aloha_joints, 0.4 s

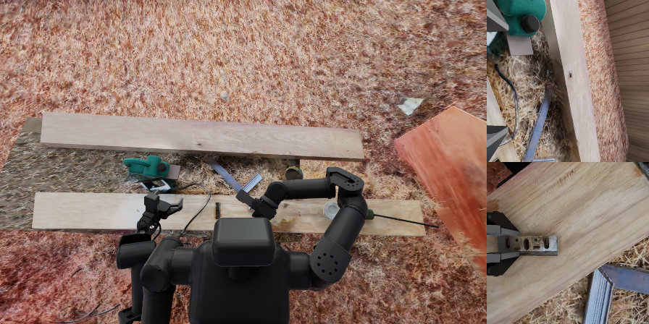R joints -76 -38 105 -126 -134 52 -69, 204 -82 82, 0 1 -100, 84 -54 0, 21. L joints 52 9 41 -160 21 48 -32, 266 318 203, 80 -24 -55, -29 -96 -2, 107. Camera 64 -3 1202, 34 1 -94, 4 -100 0
[0.911, 0.164, 0.720, -2.793, 0.368, 0.831, -0.557, 1.00, -1.323, -0.667, 1.831, -2.191, -2.343, 0.916, -1.197, 0.20]

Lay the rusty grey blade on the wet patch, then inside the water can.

[0.911, 0.164, 0.720, -2.793, 0.368, 0.831, -0.557, 1.00, -1.331, -0.677, 1.830, -2.199, -2.356, 0.919, -1.203, 0.00]
